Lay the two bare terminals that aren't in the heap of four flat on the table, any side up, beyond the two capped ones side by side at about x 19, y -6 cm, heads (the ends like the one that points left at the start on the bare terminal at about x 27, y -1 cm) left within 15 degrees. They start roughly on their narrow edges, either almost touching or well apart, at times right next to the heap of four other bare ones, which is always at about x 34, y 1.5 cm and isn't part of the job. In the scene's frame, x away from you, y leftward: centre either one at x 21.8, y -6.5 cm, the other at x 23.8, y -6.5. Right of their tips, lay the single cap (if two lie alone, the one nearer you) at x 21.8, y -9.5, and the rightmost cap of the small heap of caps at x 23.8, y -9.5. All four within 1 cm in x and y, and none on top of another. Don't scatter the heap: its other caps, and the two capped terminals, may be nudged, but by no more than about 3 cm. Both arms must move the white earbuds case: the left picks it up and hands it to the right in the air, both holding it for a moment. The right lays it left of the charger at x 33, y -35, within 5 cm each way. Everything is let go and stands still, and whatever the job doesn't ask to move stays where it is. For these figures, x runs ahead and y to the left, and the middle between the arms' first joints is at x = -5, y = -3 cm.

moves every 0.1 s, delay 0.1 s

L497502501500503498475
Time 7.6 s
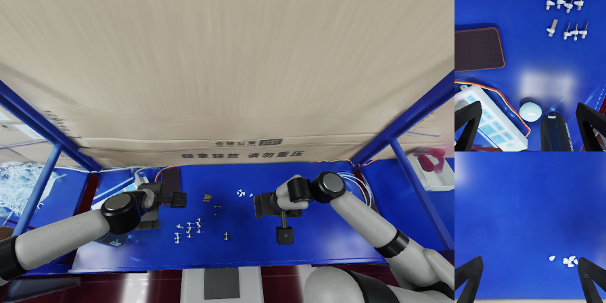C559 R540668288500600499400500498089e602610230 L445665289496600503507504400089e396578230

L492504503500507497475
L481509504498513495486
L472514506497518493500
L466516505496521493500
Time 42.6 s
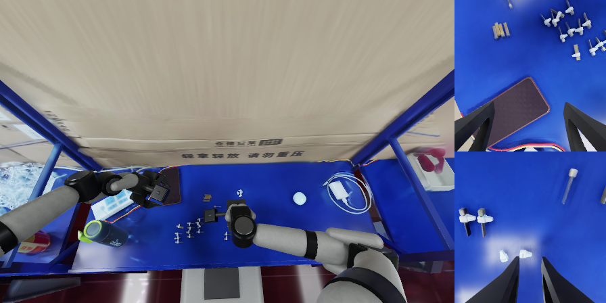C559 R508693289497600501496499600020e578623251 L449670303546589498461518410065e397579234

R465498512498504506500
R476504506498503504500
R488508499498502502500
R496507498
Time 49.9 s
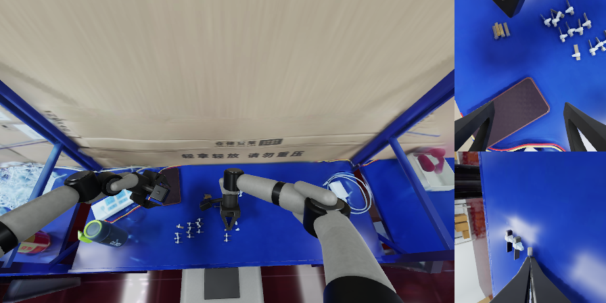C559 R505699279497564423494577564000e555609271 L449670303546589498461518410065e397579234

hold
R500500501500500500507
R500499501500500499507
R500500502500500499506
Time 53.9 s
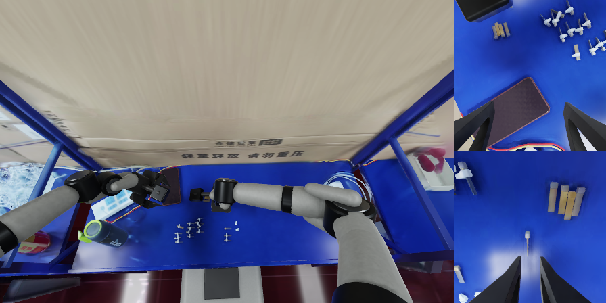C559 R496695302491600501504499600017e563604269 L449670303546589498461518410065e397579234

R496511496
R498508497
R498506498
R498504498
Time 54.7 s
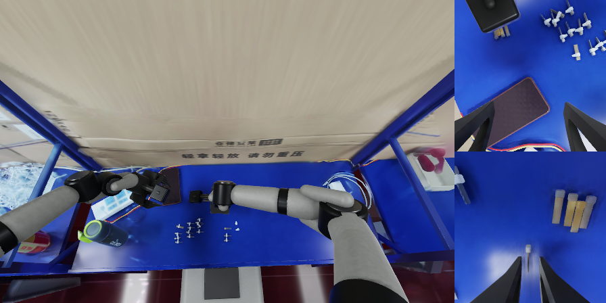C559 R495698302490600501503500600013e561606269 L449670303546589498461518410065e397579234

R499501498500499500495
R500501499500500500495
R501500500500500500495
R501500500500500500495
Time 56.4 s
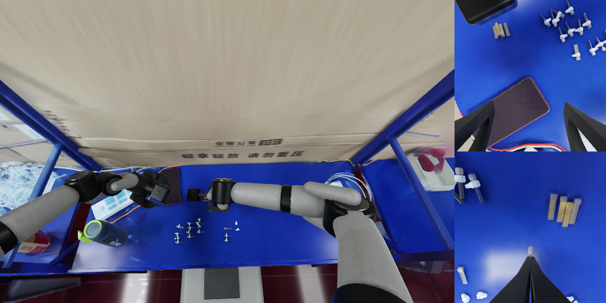C559 R494692302490599502501498600000e563602270 L449670303546589498461518410065e397579234

R502500497
R502500499
hold
hold
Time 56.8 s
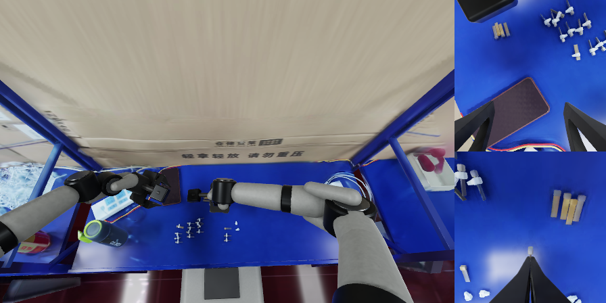C559 R494692301490600500502500600000e563602270 L449670303546589498461518410065e397579234

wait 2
R501500498496499500500
R502500496492499500500
R505499494484497500500
R506499489477496501500
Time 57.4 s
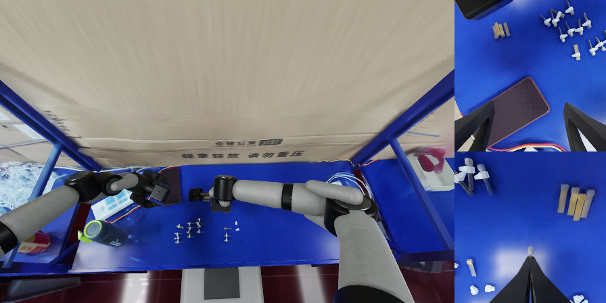C559 R496692298491599486502514599000e561599270 L449670303546589498461518410065e397579234

R507498487473495500500
R507498486471495500500
R507499486470495500500
R507499487471494500500
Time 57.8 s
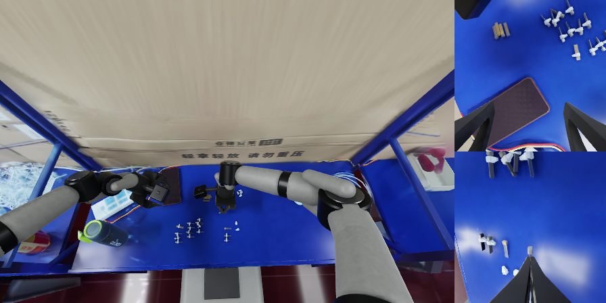C559 R500691292492583445498555583000e555597273 L449670303546589498461518410065e397579234

R506502487476495499500
R504505487481496499500
R502511487489496500500
R502514490495497500500
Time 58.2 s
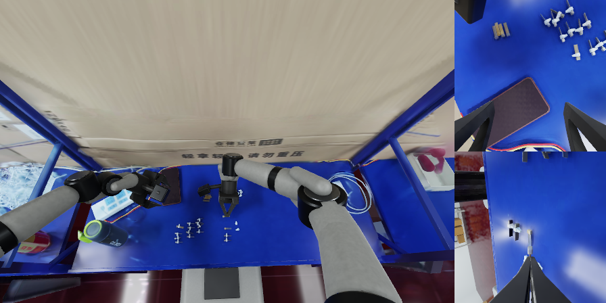C559 R503692289495565424496576565000e548600274 L449670303546589498461518410065e397579234

R502514492
R502514493
R502512495e493500500
R501509497e492497501
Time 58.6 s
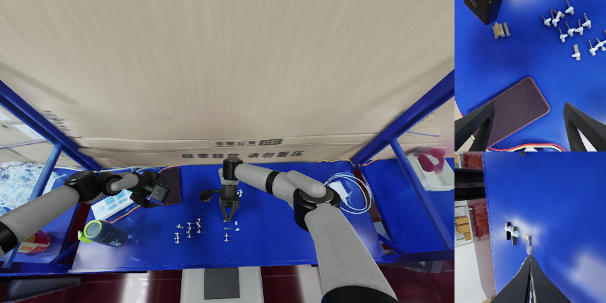C559 R505696285496563422496578563000e547602274 L449670303546589498461518410065e397579234

R499506499
R498504502503499501500
R500505500
R500504500
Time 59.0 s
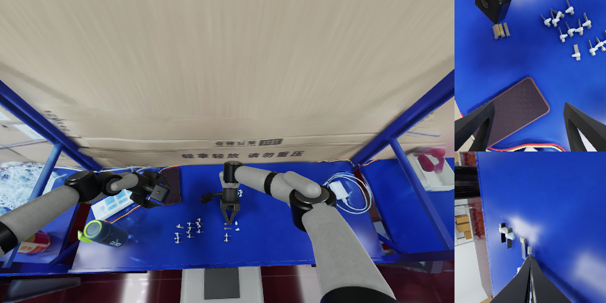C559 R505698285496563423496577563000e546602274 L449670303546589498461518410065e397579234

R500503500
R500502501e496497501
R500502501e496496501
R501502503
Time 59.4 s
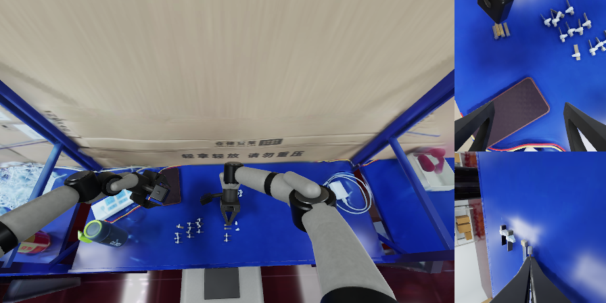C559 R505699283496562422496578563000e546602274 L449670303546589498461518410065e397579234

R499501503
R499501501
hold
hold
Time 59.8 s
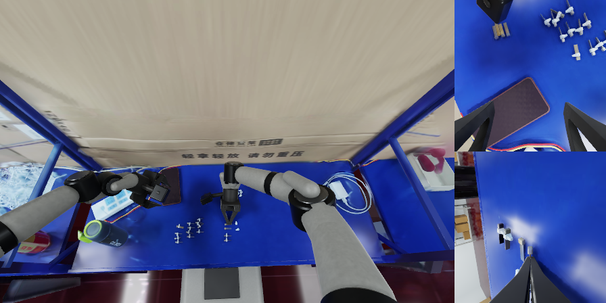C559 R505699284496564423495577564000e545602274 L449670303546589498461518410065e397579234

hold
hold
hold
R500501500500500500514
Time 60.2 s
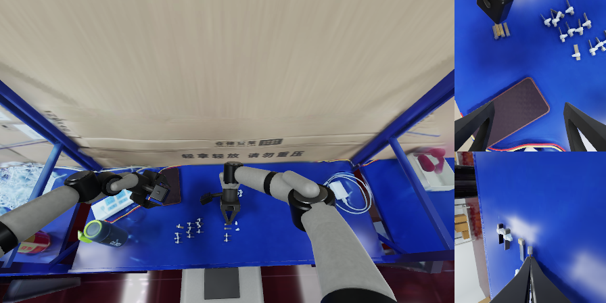C559 R505699284496564423495577564000e545602274 L449670303546589498461518410065e397579234

R500501500500500500507
hold
R500501502
hold
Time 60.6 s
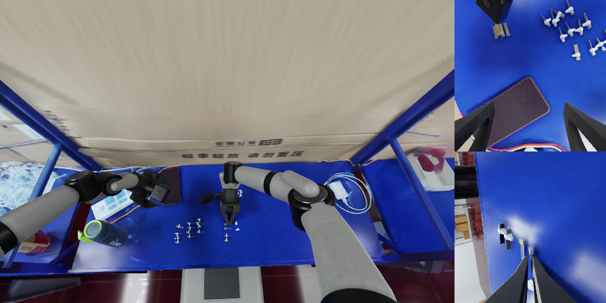C559 R505698284496563423495577564004e545601274 L449670303546589498461518410065e397579234

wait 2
R501501502
R501500504
R501500506
R501499507
R500495505500500500507
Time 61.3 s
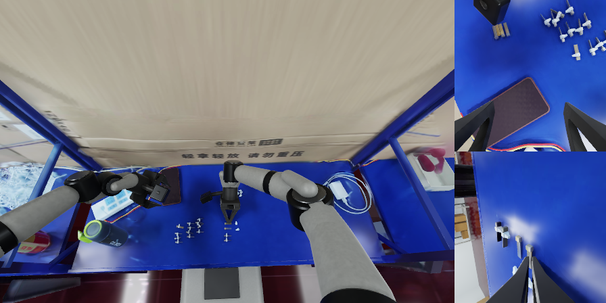C559 R505698287497565424495576565003e544601274 L449670303546589498461518410065e397579234

R500491502499500500507
R500489501499500500506e497489501
R500487500e497487501
R500484502502500501500
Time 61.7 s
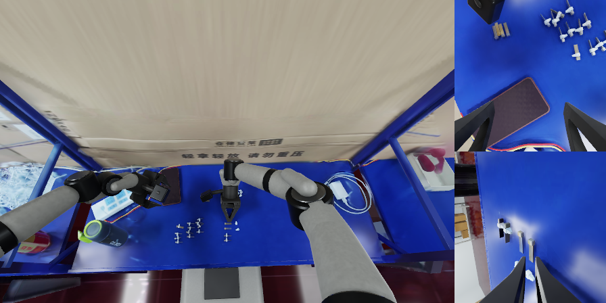C559 R506696287497564424495576564009e545598275 L449670303546589498461518410065e397579234

R502481504505501501500
R509482506511502500500
R517484511516503498500
R520487513519503499500
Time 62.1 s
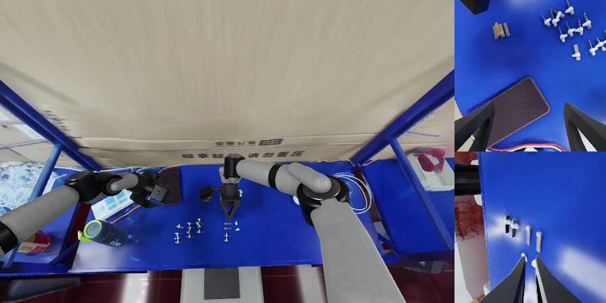C559 R506690290496576435493565576010e550590274 L449670303546589498461518410065e397579234

R520489514522504499500
R521490512522504499500
R521490512521504499500
R521490513521504499500
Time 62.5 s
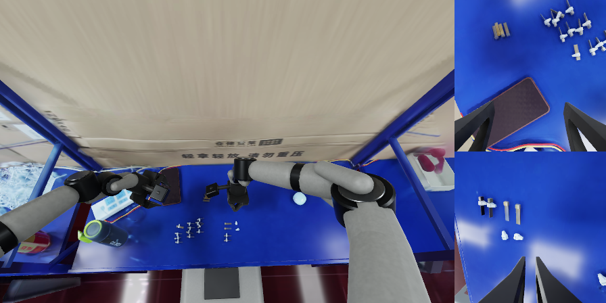C559 R512687297494593464495535593010e561581270 L449670303546589498461518410065e397579234

R521491512521504499500
R519492510519503499500
R517493508517503499500
R513494504511503499500
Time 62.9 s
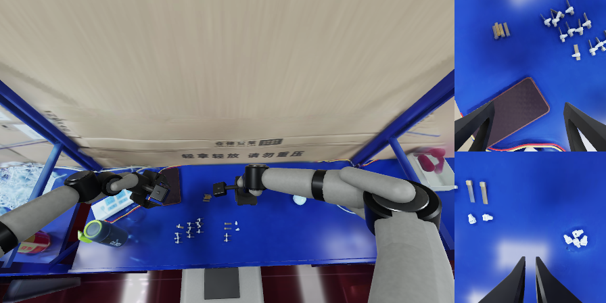C559 R518684303493600494497506600010e568576265 L449670303546589498461518410065e397579234

R511496501506502499500
R507498499
R504499497e505502497
R503499497e504503498
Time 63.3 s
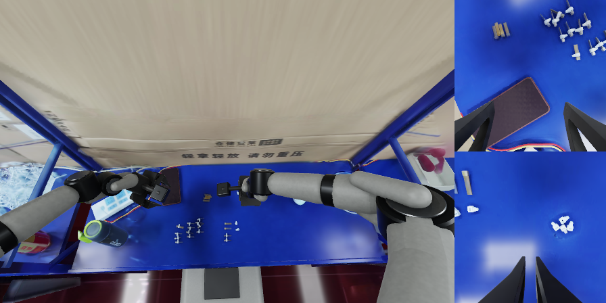C559 R520683304494600501498499600010e571575263 L449670303546589498461518410065e397579234

R502500497
R503502494
R502502494
R501501495
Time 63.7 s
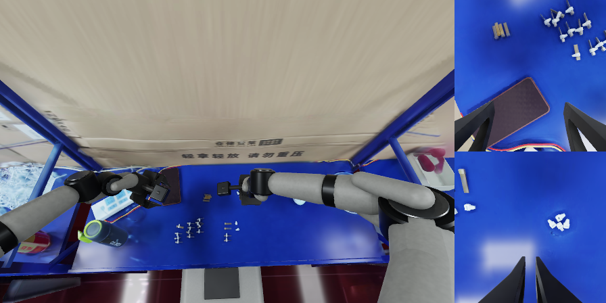C559 R521682304494600501498499600010e572575263 L449670303546589498461518410065e397579234

R501501497
R500500498
hold
hold
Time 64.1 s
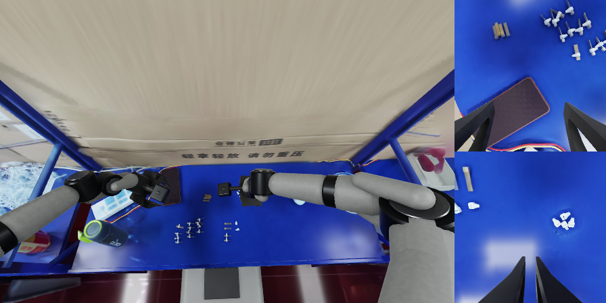C559 R521683303494600500499500600010e572575263 L449670303546589498461518410065e397579234

hold
hold
hold
hold
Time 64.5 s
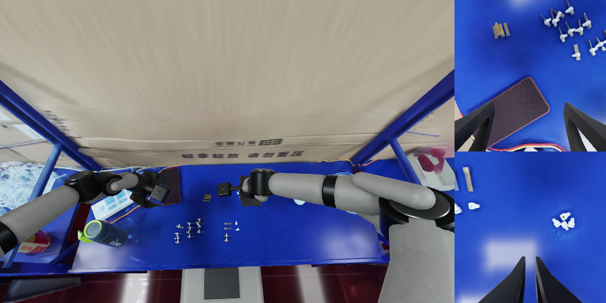C559 R521683304494600500499500600010e572575263 L449670303546589498461518410065e397579234

hold
hold
hold
hold
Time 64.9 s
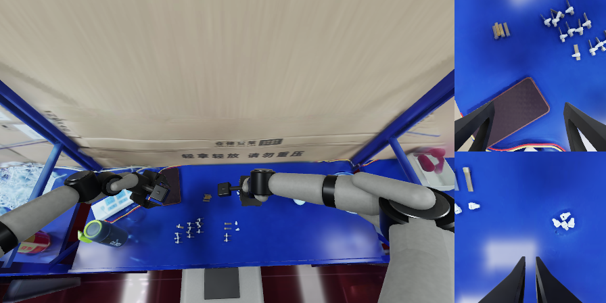C559 R521683304494600500499500600010e572575263 L449670303546589498461518410065e397579234

hold
hold
hold
hold
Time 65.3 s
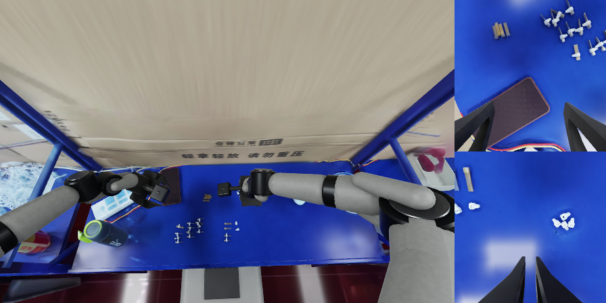C559 R521683304494600500499500600010e572575263 L449670303546589498461518410065e397579234

done
